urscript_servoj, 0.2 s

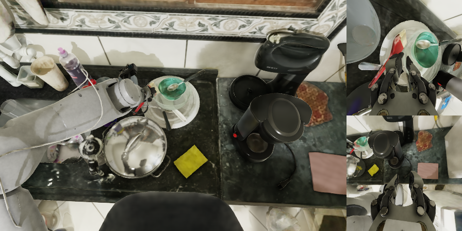R joints -26 70 51 -115 59 -21 60, 241 -475 368, 75 8 -66, 0 -99 -12, 29. L joints 134 73 -123 -86 -101 20 -8, 586 100 97, 52 -26 -82, 26 -86 43, 5. Camera 186 -9 804, 40 2 -92, 4 -100 0
servoj([-0.4479, 1.2286, 0.8836, -2.0036, 1.0273, -0.3670, 1.0389]) # right
rq_move(195) # right
servoj([2.3411, 1.2743, -2.1465, -1.4946, -1.7615, 0.3490, -0.1480]) # left
rq_move(245) # left

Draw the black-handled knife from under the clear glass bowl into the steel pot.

servoj([-0.6819, 1.3297, 1.0459, -1.9477, 1.1737, -0.3194, 1.0156]) # right
rq_move(254) # left
